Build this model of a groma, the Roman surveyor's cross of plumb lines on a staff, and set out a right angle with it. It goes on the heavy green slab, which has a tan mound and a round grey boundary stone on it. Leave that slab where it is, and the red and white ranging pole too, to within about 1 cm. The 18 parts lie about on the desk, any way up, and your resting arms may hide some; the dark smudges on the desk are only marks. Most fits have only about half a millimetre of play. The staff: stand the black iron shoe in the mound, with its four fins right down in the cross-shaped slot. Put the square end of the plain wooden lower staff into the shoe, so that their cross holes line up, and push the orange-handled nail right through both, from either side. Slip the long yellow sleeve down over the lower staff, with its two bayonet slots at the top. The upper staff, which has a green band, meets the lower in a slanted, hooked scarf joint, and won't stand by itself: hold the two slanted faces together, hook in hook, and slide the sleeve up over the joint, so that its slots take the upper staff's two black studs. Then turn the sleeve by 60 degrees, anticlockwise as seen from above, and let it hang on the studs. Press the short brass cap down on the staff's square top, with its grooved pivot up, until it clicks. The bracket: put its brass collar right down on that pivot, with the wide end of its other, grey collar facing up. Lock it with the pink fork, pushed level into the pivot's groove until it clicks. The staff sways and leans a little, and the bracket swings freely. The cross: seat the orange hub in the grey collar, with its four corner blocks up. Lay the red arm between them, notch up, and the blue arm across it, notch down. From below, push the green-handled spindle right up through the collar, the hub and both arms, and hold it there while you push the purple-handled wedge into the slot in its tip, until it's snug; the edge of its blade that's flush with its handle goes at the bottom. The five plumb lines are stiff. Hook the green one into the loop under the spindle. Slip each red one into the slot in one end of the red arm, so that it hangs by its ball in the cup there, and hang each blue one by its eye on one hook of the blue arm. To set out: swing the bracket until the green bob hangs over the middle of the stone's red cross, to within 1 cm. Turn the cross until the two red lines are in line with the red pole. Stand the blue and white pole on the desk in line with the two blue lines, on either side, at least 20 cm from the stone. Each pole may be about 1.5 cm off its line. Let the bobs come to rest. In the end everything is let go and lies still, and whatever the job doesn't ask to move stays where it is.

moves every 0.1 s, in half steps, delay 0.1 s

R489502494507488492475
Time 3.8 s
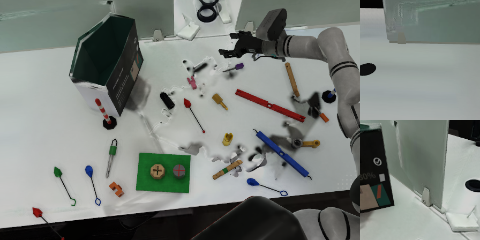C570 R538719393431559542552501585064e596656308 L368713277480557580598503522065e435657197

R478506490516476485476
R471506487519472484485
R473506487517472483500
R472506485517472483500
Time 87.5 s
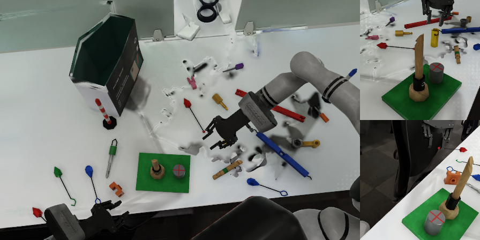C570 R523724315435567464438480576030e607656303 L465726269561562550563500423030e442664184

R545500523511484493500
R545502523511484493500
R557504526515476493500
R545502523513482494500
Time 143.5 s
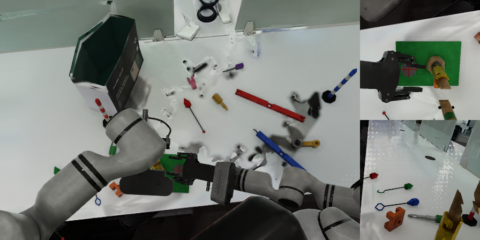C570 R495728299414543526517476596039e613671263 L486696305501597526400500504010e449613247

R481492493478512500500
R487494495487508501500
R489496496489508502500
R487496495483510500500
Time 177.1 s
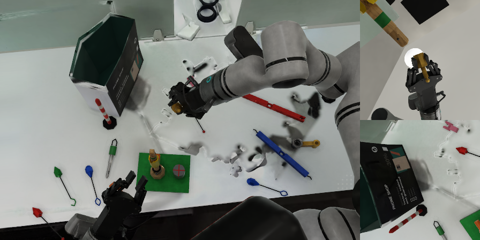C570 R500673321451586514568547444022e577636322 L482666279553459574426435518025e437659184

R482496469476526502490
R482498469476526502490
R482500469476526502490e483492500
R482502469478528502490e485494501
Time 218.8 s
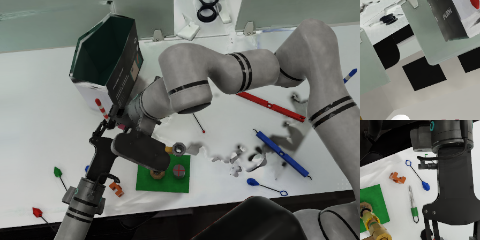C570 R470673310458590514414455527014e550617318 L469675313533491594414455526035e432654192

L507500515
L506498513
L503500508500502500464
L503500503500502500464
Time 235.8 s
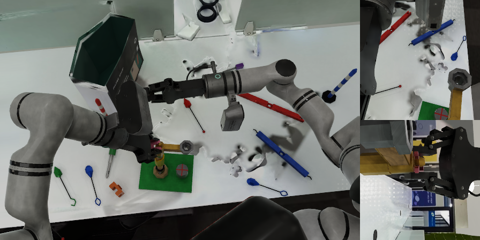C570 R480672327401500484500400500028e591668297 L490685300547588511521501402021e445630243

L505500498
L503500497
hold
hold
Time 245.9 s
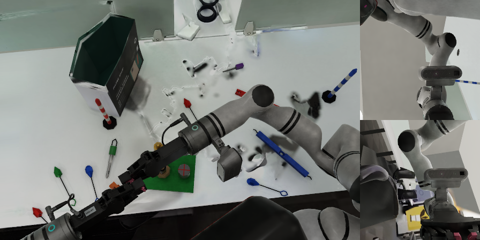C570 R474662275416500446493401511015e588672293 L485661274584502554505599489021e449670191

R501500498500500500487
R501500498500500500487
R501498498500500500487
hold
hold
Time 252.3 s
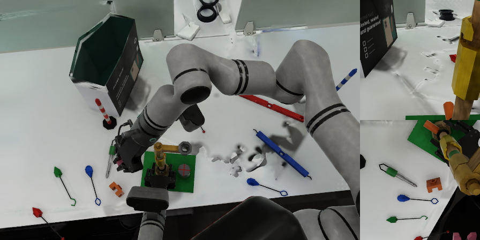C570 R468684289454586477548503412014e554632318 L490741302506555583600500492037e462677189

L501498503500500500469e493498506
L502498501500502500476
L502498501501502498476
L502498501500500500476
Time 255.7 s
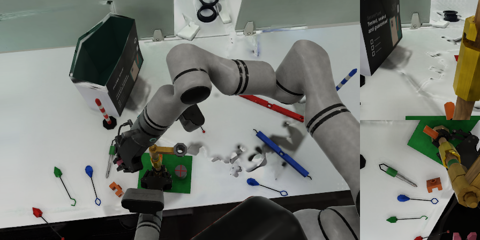C570 R468684289454586477548503412014e554632318 L487741301505554584600499494025e459676189

L485500501
L485500501
L487500501
L487500501
L487500501
L487500501
L487500501
L487500501
L491500501
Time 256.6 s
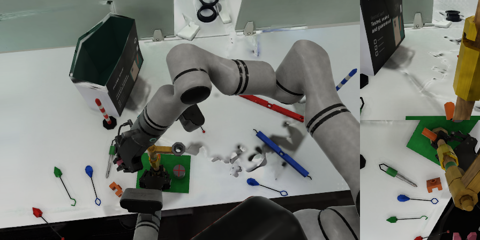C570 R468684289454586477548503412014e554632318 L486740301504555584600499495025e459675189

L496502500
hold
hold
hold
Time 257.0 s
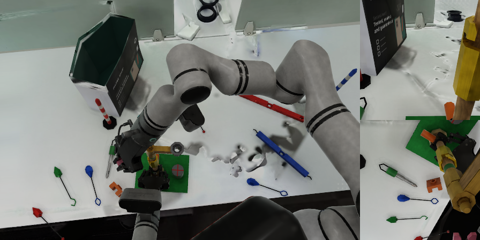C570 R468684289454586477548503412014e554632318 L485741301504555584600500496025e459675189

hold
L500500500500498500519
L500500500500498500519
L501500498500500500515
L511500498
L513500499
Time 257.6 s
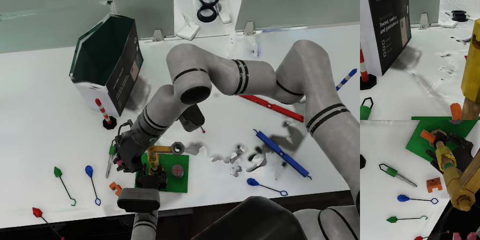C570 R468684289454586477548503412014e554632318 L483740302502554584600501498041e459675188

L514500497
L514500497
L513500499
L513500499
L513500499
L514500497
L514500497
L513500499
L513500499
L514500497
L512490481
L512478464
L511478455
L509480454
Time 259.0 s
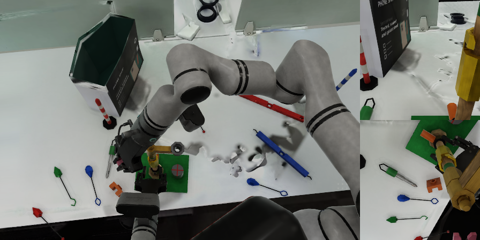C570 R468684289454586477548503412014e554632318 L483737298502554584600501497041e458674184

L506460472507500503500
L504440489515498506500
L508434495518496505500
R510502508 L507432498522496504500
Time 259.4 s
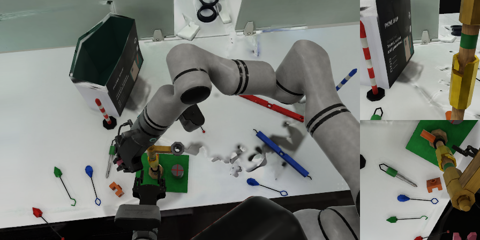C570 R468684289454586477548503412014e555632318 L482727294498548588600505499041e460673176

R518504515497500501490 L511430504526498504500
R517504517 L515442506522500504500
R510504508 L518442503520500499500
L520430503524502494500
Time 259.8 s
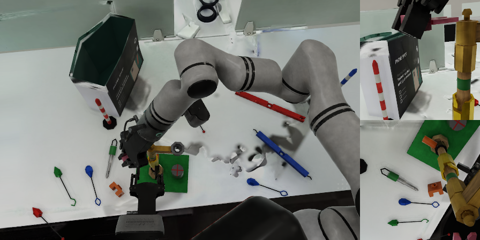C570 R471685291453585477548503412014e557633319 L481714294494532594600509504041e470673168

L522432504523502496500
L523436496522508498500
L523438491522512493500
L516450491518514498500
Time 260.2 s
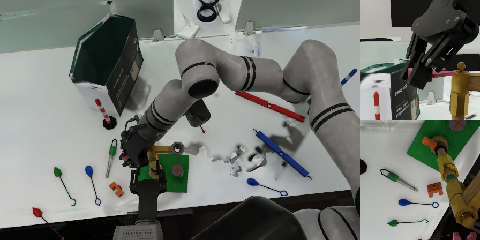C570 R471685291453585477548502412014e558633319 L483699294496516599600502504041e471672165

L517474496510510497500
L513494511503506499500
L515502523
L514502525
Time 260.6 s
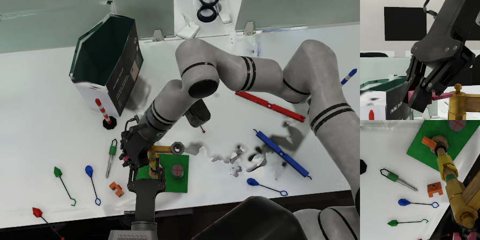C570 R471685291453585477548502412014e558633319 L484694294500509600600501500041e462670167

L516502519
L513502516501504498500
L514502514
L512502513
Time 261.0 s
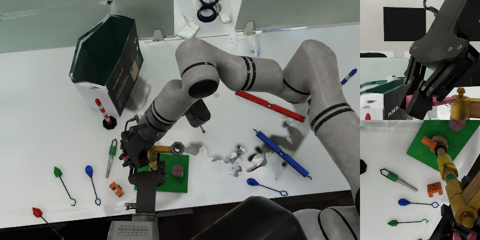C570 R471685291453585477548502412014e558633319 L484694299500509600600501500041e463672170

L514504514
L514504514
L514502508499504497460
L515504501499504497460
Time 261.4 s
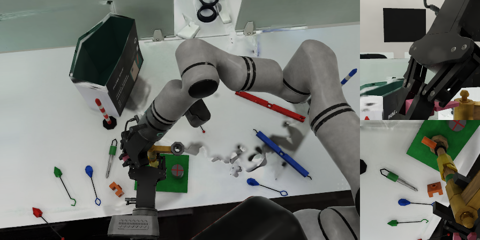C570 R471685291453585477548502412014e558633319 L484694302500508600600501499035e464673172

L513504499499502497472
L511504498499502497479
L511504498499502497479
L511504498498504499479
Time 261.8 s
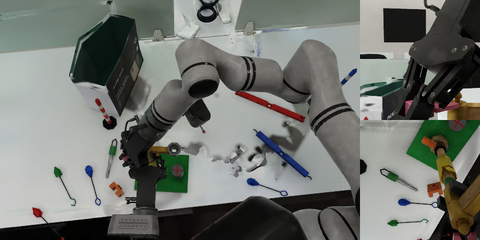C570 R471685291453585477548502412014e558633319 L484694302500508600600501500022e464673173

L513504499
L513506499
L511504498
L511504498
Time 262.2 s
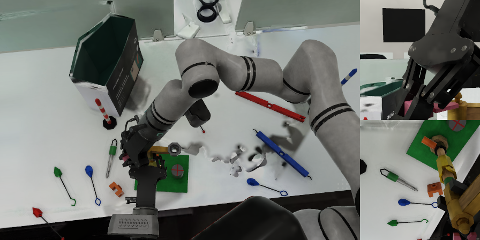C570 R471685291453585477548502412014e558633319 L484694302501508600600501499022e463673173

L511504498
L511504498
L511504498
L511504498
L511504498
L509504499
L509504499
L506504500
L506504500
L504504500
L504504500
L504504500e510502497
L504504500e510502497
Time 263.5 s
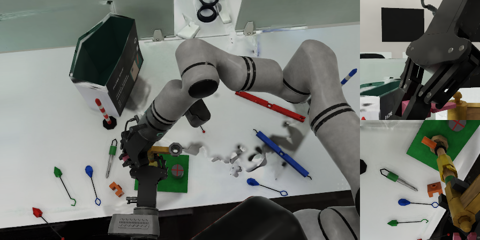C570 R471685291453585477548502412014e558633319 L485694302502508600600501498022e463673173

L504504500
L504504500
L503504499
L503504499
L504504500
R504500506499504497490 L504504500
R507502509498506495490 L503504499
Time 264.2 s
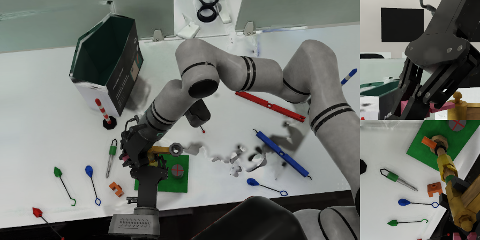C570 R471685291453585477548502412014e558633319 L485694302502508600600501498022e464674172

R507502509 L503504499
R506500507 L503504499
R507500505 L503504499
R509502505 L502504501
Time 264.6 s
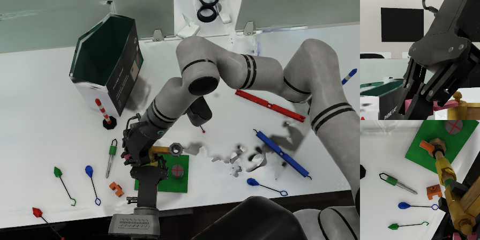C570 R472685293454586477546500411014e558633319 L485694302502508600600501498022e464674172

R509502505 L502504501
R505500504 L504504500
L504504500
L503504499
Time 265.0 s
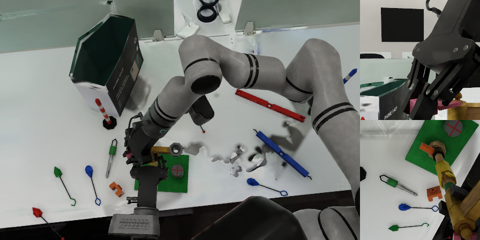C570 R473685293455586477546500411014e559633319 L485694302502508600600501498022e464674172

L503504499
L503504499
L503504499
L503504499
L503504499
L503504499
L502502501
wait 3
R502500501
R503500503
R505500504
R506502502
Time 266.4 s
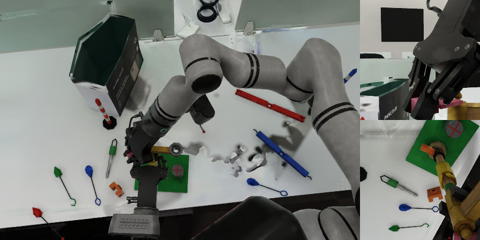C570 R473685294455586477546501411014e559633320 L485694302502508600600501498022e464674172

R504502501
R504502501
R506502502
R506502502
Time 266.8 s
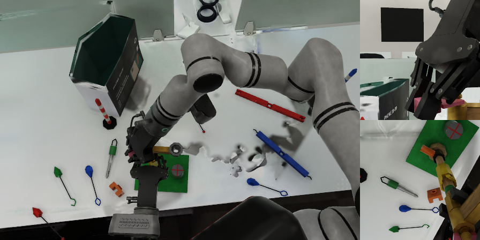C570 R474685294455586477546501411014e560633320 L485694302502508600600501498022e464674172

hold
hold
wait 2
R504500501
R506500502
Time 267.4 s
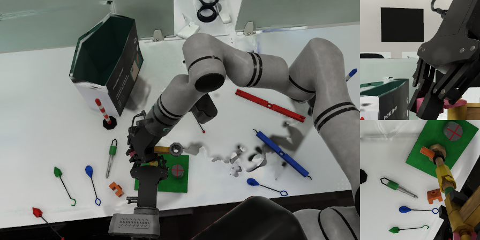C570 R475685294455586477546500411014e561633320 L485694302502508600600501498022e464674172

R507500505
R509500505
R509500505
R509502505
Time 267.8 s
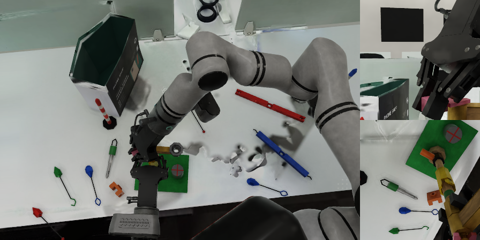C570 R476685295455586477546500411014e562633320 L485694302502508600600501498022e464674172

R507502505
R507500503501500498490
R506500502
R504502501
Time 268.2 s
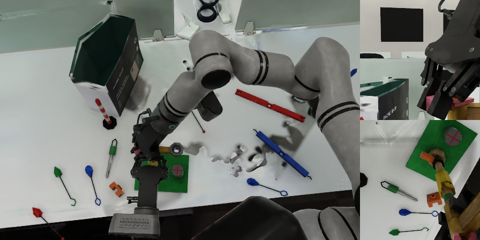C570 R477685295455586477546500411014e563634321 L485694302502508600600501498022e464674172

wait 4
R502500501500500500516 L498502499500498500518
R502500501500500500516 L498502499500498500518
R499500502500500500513 L498500499500498500514
L497488503
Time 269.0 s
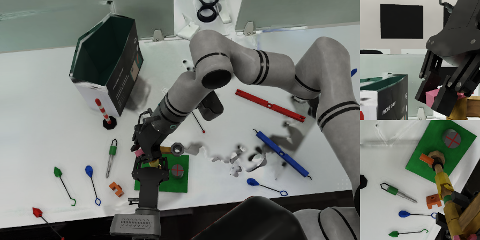C570 R478685295455587477546500411027e563633321 L486696302502510599600500498036e465674172

L497486503
L495486502
L495486502
L494486504
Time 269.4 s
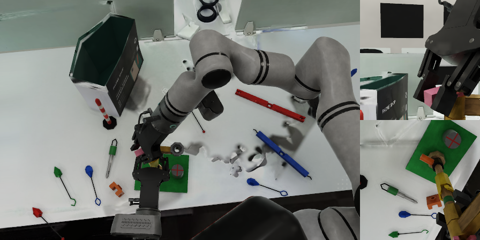C570 R478685296455586477546500411028e564633321 L486696301502510599600500498037e465673171

L494486504
L495486502
L495486502
L494486504
L494486504
L495486502
L495486502
R509482504 L494484483
R518466509 L495482464
R525460514 L492486454
R525460514 L490486453
R516478508 L473494469493508508517
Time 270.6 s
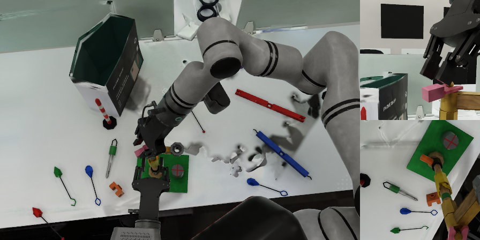C570 R481679297455586477546500411028e565630322 L486695294502510599600499498037e463670167

R506494502 L458502482481518512517
L450506485478520513510
R504502500 L457512484476520512500
R504502501 L456520486474520512500e343396558
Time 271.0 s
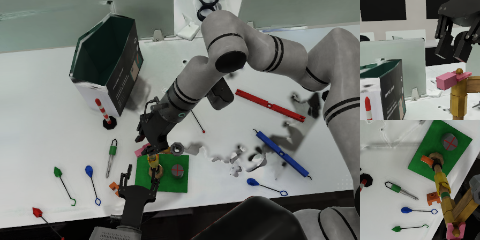C570 R482676298455586477546500411028e566629322 L479698289514525596599505485053e454662162

R504502501 L453520489473520513500e349384575
R504502500 L443522491476522519500
R504502500 L448528491477522517500
R504502501 L452534490477522517500
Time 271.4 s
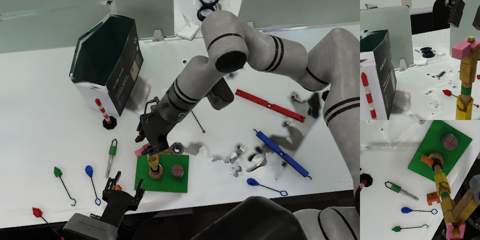C570 R482676298455586477546500411028e566628322 L471706285525545585594507468053e431643173

R504502501 L453534493477522517500
R504502500 L453540493477522515500
R504502501 L456544492477522515500e486482542
R504502501 L460546491478522513500
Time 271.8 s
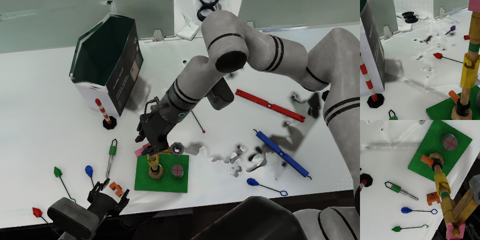C570 R482676298455586477546501411028e566628322 L461716281533564570587508452053e424634181

R503502499 L461546496480522514500
R502502501 L478528502488514508500
R504502501 L484530503489514507500
R504502500 L479542499485516507500
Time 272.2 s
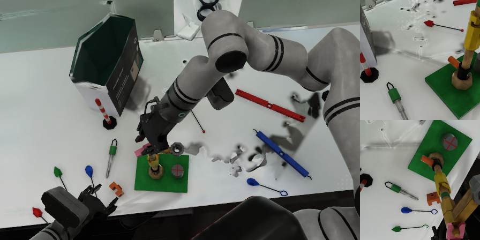C570 R482676298455586477546500411028e566628322 L454726278535576555580506440053e423633189

R504502500 L478538502486514508500
R504502500 L488530504491512507500
R504502501 L490526505493510506500
R502502501 L492520505496508505500
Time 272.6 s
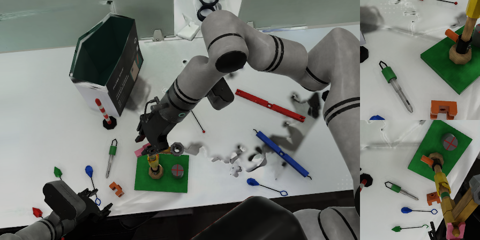C570 R482676298455586477546501411028e566628322 L449734276536583544575503433053e424636197

R502502501 L493514506496506505500
R504502500 L494512504497506503500
R504502500 L495510509499506504500
R503502499 L495510509499504504500
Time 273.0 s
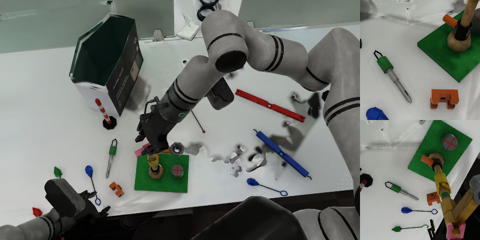C570 R482676298455586477546500411028e566628322 L447738275536585539572501431053e424637201

R504504501 L496508509499504504500
R504504501 L494510504499504504500
R503502499 L497506507
L499502508
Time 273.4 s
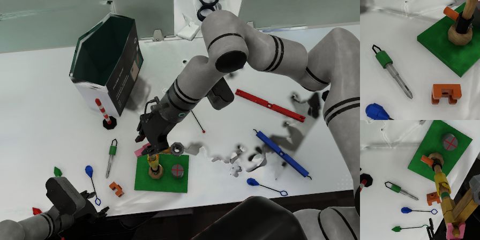C570 R482676298455586477546500411028e566628322 L446740275536586536571500429053e425638203

R504502500 L501498509
R504502501 L499498508
R502502501 L499498508
R503502499 L499498508
R504502500 L499498508
R504502501 L499498508
R502502501 L501496509
R503502499 L502498505
